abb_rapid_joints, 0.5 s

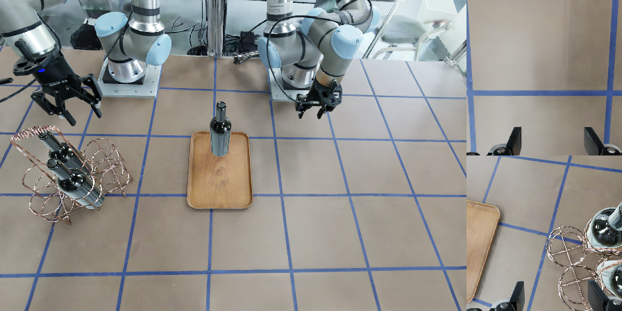R joints 67 -108 119 -113 -70 -36, 456 -321 288, 28 24 -93, 29 -95 -16, 65. L joints -69 -66 -144 -59 90 21, 295 342 121, 0 0 -100, 1 -100 0, 64. Camera 872 11 825, -50 6 -86, 2 100 6
T_ROB_R: MoveAbsJ [67.5,-107.6,119.3,-113.4,-70.4,-36.0], vmax, fine, tool0;
T_ROB_R: g_MoveTo 64.6;
T_ROB_L: MoveAbsJ [-69.4,-65.6,-144.2,-59.2,89.9,21.2], vmax, fine, tool0;
T_ROB_L: g_MoveTo 64.0;

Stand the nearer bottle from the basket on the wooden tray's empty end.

T_ROB_R: MoveAbsJ [42.4,-117.6,129.9,-118.6,-61.1,-60.2], vmax, fine, tool0;
T_ROB_R: g_MoveTo 64.2;
T_ROB_L: g_MoveTo 64.2;
